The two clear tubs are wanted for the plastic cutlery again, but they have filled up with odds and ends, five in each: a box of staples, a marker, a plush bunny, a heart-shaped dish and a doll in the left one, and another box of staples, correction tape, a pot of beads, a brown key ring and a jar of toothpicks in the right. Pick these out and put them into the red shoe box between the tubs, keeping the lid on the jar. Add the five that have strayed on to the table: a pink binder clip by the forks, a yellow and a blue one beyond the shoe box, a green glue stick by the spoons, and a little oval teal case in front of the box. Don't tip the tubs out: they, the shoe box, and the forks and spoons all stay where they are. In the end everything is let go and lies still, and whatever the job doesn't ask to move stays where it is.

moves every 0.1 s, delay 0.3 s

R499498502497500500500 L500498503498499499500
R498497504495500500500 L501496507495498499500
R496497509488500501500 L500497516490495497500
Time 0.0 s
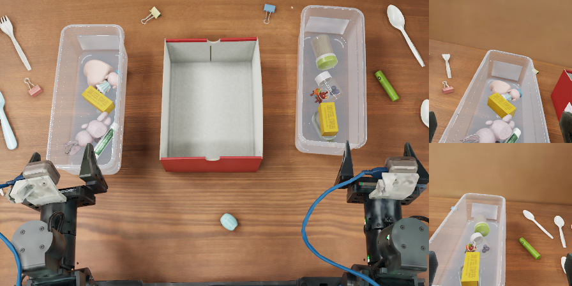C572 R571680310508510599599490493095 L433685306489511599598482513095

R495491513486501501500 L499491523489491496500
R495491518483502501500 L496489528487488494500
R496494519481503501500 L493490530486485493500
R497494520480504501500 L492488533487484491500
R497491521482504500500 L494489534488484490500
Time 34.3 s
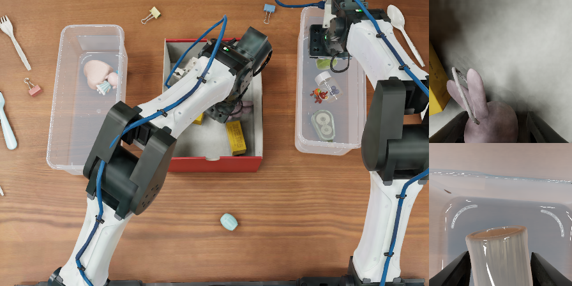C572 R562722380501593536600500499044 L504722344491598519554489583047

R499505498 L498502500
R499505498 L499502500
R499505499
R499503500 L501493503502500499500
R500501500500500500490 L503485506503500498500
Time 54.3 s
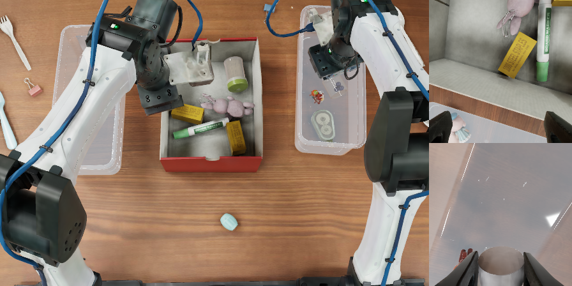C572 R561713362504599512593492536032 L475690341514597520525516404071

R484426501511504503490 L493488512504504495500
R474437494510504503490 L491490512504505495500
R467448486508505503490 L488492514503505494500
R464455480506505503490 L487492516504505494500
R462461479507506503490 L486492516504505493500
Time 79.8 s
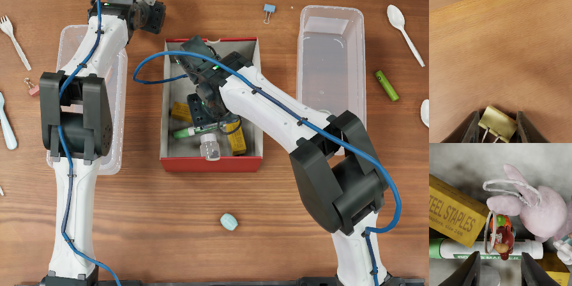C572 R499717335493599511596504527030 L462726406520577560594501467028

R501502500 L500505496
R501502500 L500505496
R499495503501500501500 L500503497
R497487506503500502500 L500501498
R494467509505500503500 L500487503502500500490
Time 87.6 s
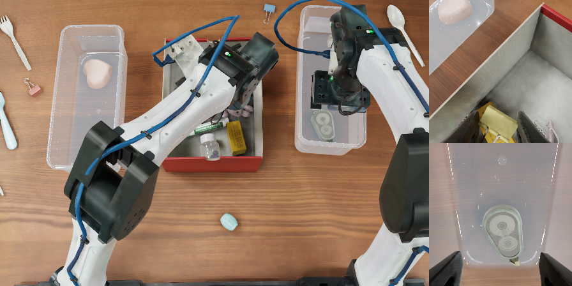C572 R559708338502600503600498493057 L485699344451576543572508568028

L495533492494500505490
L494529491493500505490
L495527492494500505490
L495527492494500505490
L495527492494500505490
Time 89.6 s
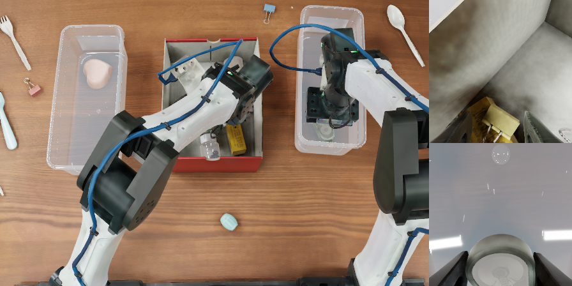C572 R560726338502600500600498493047 L484717343449576540572512568039

L502492503502500498500
L505485505503500497500
R500498501 L506471507505500496500
R500497502 L508456509506500494500
R500497502501500500490 L510448512508499493500
R499489508504500501490 L508437512509496491500
R499482513506500501490 L505433509509494490500
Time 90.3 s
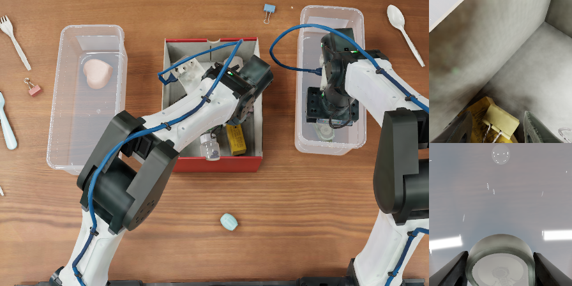C572 R560726338502600500600498493047 L484716343449576540572512568039

R499475518509500501490 L502434506509492489500
R499454517509500501490 L495431507509488487539
R498433516509499501490 L487429509509484486539
R498426516510499500490 L481441512509483485517
R497430515511498500490 L475456515509484486500
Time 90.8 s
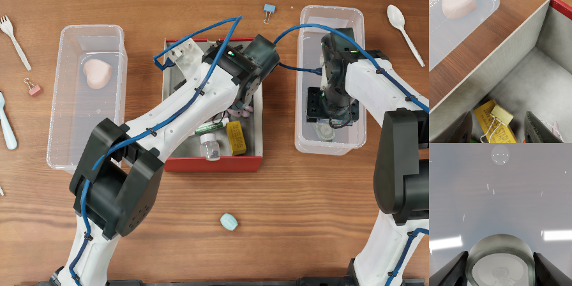C572 R560725338502600500600498493047 L485699343449576540569509572050

R497439510509497499490 L472469512506486489500
R497443507507497498490 L473475510505489491500
R498442507508497497490 L474477510505490491500
R498441507509496497490 L474479510505491492500
R491441505510495497490 L474482510504491492500
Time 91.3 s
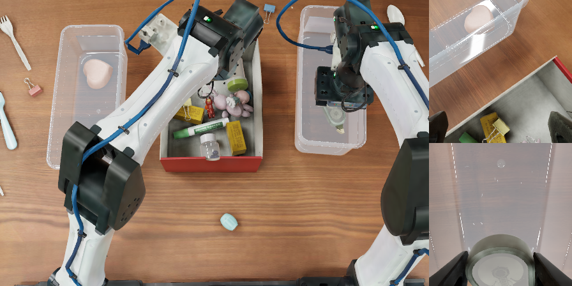C572 R560705339502600504600498493047 L478686347450579535556499583078

R485442503510495496490 L476486509503492493500
R483448502510495496490 L479487508503493494500
R475457501510495496490 L477489510503493494500
R469465499510496496490 L474492512503492494500
R462478497508496496490 L469491514503490494500
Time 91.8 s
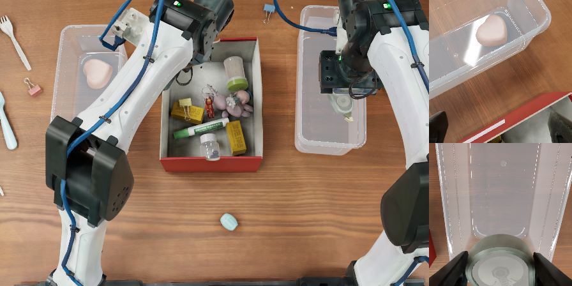C572 R558687338505600506600495497047 L469687349449582528546498589078

R460488497506497496490 L466490514503490494500
R462494497505498495490 L468490514503490494500
R461494497505498495490 L468494513502490494500
R460494497506498495490 L468496514502490494500
R459494498506498496490 L467498513502490494500
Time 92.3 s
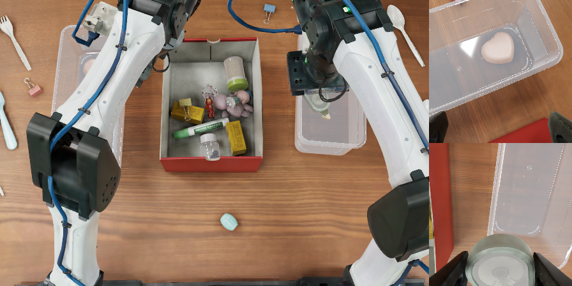C572 R545681337509599512599490508047 L458686353450583524536495593078

R459494497507498496490 L467501512501490494500
R459494498507498496490 L468503511500490494500
R459494497507498495490 L469505510500490494500
R464504496504499494490 L472512508499489494500
R469512495502499493490 L475517506498489494500
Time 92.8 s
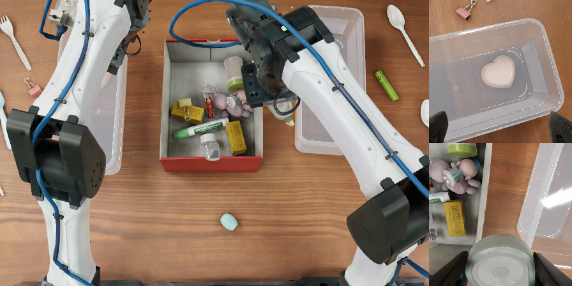C572 R526681333513598517597484516047 L445686358452585519522491597078

R481510498502500495490 L484513504498492495500
R488512500501501496490 L490512503498494495500
R493512501501501496490 L493510503499495496500
R493517501500501495490 L493510503499495496500
R493519500500500496490 L492510502499495496500
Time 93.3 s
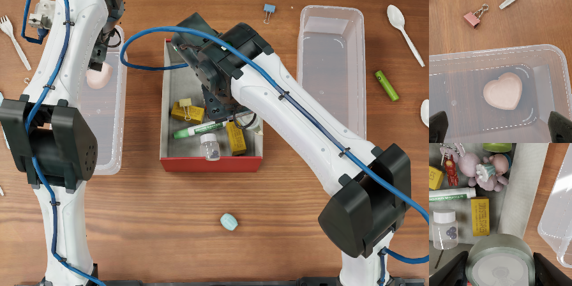C572 R513686329519597518595477522047 L436692360454588510510494599078

R494517500500500496490 L492508502499495497500
R496514499500500496490 L493505502500496497500
R496513499500500496490 L493504502500496497500
R496510499 L493502502500497497500
R497510499 L493503502500497498500
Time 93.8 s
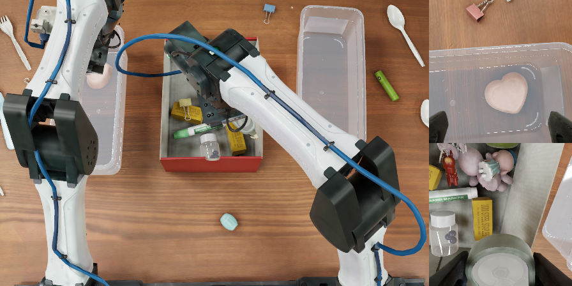C572 R512691329522596516594474522047 L435697360455589506506497600078

R497510500500501498490 L494503502500497498500
R498511500 L494503502500497498500
R498510500500501497490 L494502502500497498500
R498508500 L494501502500497498500
R498505500 L494499502501498498500
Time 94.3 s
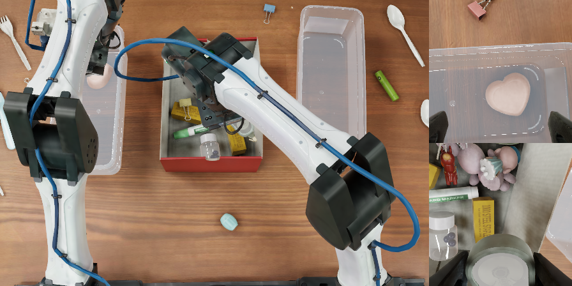C572 R511694329524596515594473522047 L435698360456590504505498600078

R498504500 L494498503501498498500
R498503500 L494498502501498498500
R498503500 L494498502501498498500
R498502500 L495498502
L498498502
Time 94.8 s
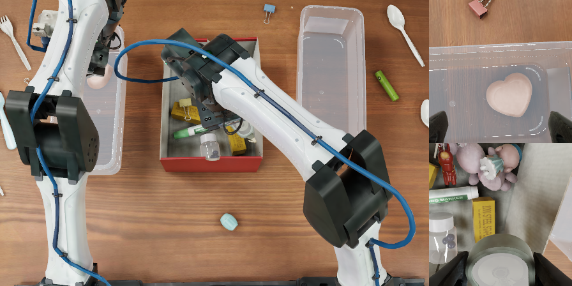C572 R511696329525596514594472522047 L435700360456590503504499600078

hold
hold
hold
hold
hold
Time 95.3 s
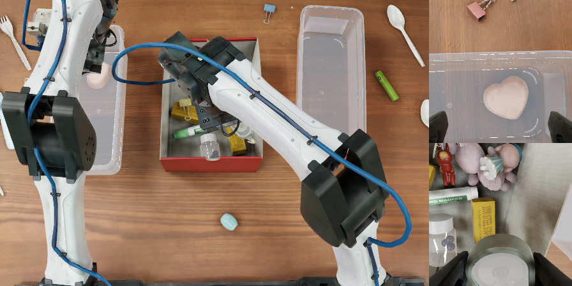C572 R511697329527595515593471522047 L433699361457590504502497600078

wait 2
R500508501 L499514503
R500517501 L498529506
R501519499499500500490 L498531503
R504524495497500499490 L497540497495500500500
R503528496 L497543499496500500500
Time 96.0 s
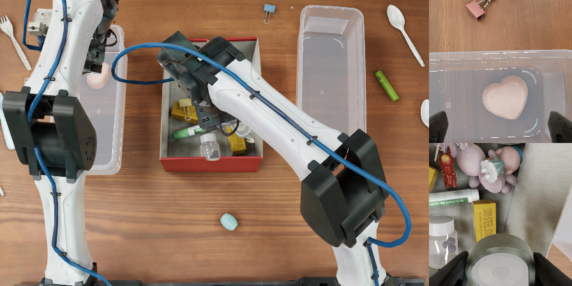C572 R510697330526595516593471521047 L433700362457590505502495600078

R503532495 L497532497497500500500
R503534494497500499490 L498521494496500500500
R503523494497500499490 L499509494
R504513494 L499505496
R502505496 L499505496
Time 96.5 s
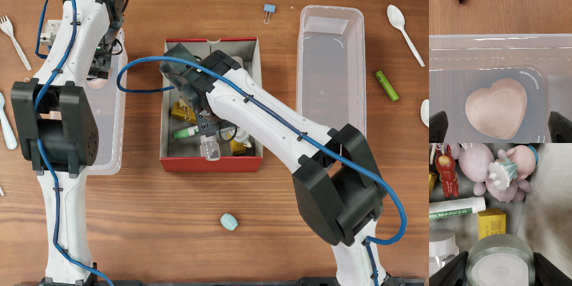C572 R510707330525595517594472521047 L433713364458590504501496600078

R502504497 L499505496
R502503497 L499514496
R502503497 L499520498
R501503497 L499521497
R500501498 L499519497
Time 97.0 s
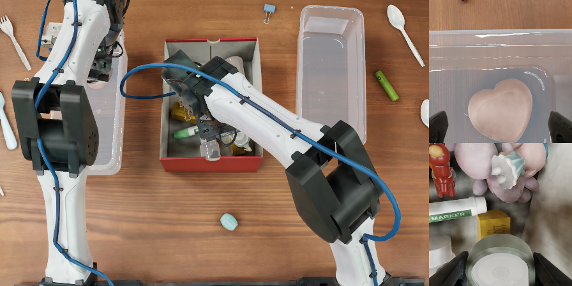C572 R511711329526595516593471521047 L433714364458591503501497600078

L499515497
R500504499 L499512497
R500506500 L499509498
R501508500 L499509498
R501508500 L500509498
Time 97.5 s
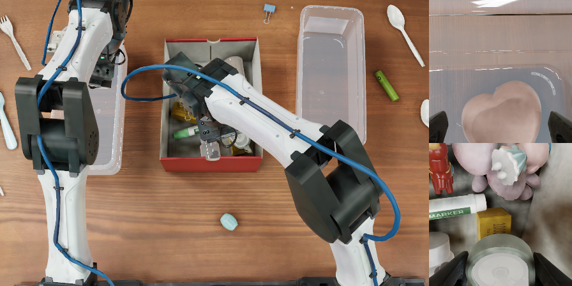C572 R511712329526595515593471522047 L433720363458591503501497600078

R501510500 L500510497
R501511500 L500510497
R501508500 L500508497
R502506499 L500506498
R502504500 L500504498
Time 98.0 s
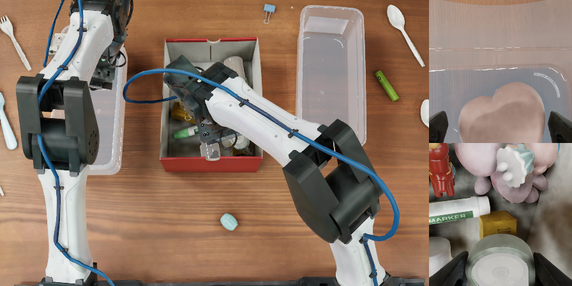C572 R511714329525596515594472521047 L433723363458591503501497600078

R501503500499500500514 L500504499499501500460
R501503500499500500513 L500503499499501500460
R501502500499500500511 L500504498499501501460
R501502500 L500504498499501501460
R501502500 L500503498499501501460
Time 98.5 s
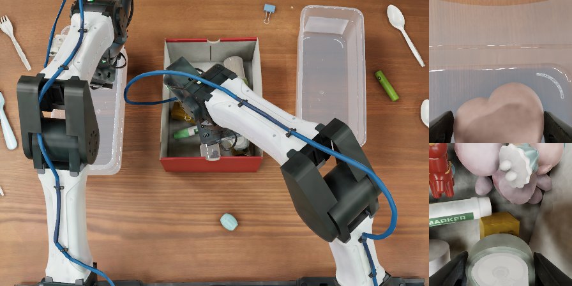C572 R511716329525596515594472522053 L433724363458591503501497600067

L500503498
L500503498
L500503498
L500503498
L500503498
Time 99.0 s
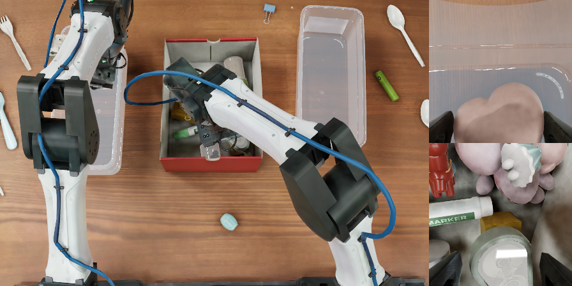C572 R510716328525596514593472522058 L433724363458591503501497600067

L500503498
L500503498
L500503498
L500503498
L500503498
L500503498
L500503498
L500503498
L500503498
R498493503502500501500 L500502499
R495486506504500502500 L500500500
R493467509506500504500 L500486507504500500490
R491449511508500506500 L501473514508500500490
R492429511509499508500 L501452513508500500490
R494415509511497510500 L502430512508501500490
R505419508510496510475 L503414511510506501490
R505442507508497509475 L503429513511506501490
R514453504505496506488 L504423510511510502490
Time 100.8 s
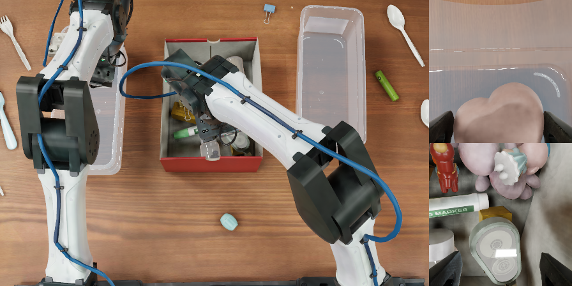C572 R510707329524596515594473523058 L433721363458591502502498600067

R521465504504496505500 L509425505509514503490
R526466507505496506500 L512423502508518504490
R525470506506496505500 L513428503509517504490
R528480507505495504500 L523436501508520505490
R532487508504495504500 L531445497505522506490
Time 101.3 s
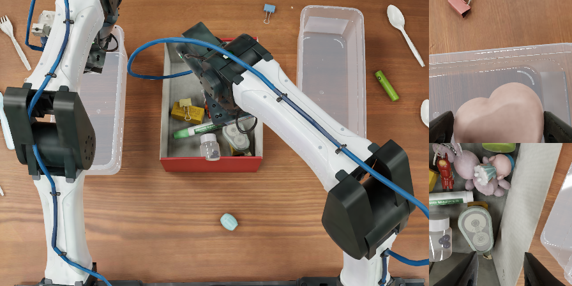C572 R514692331519596519594477524034 L433705363458590506508497600067

R538488510504495504500 L539453495504524506490
R539486511505495504500 L543459494504524506490
R538485510505494504500 L544466494505523505490
R537486510505493504500 L544470496506522505490
R537487510505493504500 L544472495506521505490
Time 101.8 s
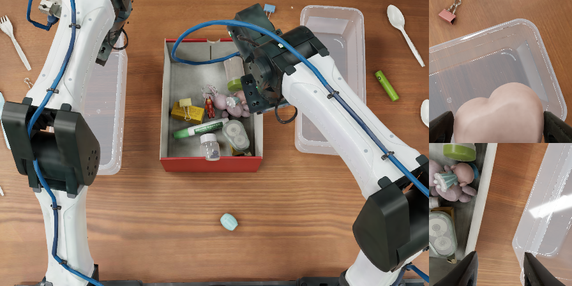C572 R530688336513596523595481525034 L443690362458589519535496593067

R536487510505493504500 L544473495506521504490
R533488513504492503500 L544473495506520504490
R531490516504492503500 L543472495506520504490
R530489518504492504500 L544472495507520504490
R531489519505493504500 L544471495507520503490
